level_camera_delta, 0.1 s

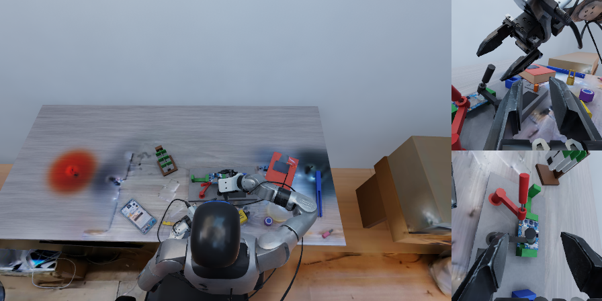R -38 934 396, -73 60 32, -8 -54 84, 55. L -52 941 304, 80 -20 57, 58 -4 -82, 26. Camera 1049, -2 87 50, 100 2 0

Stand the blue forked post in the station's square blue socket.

R506495497499500501501 L500500500500500500501
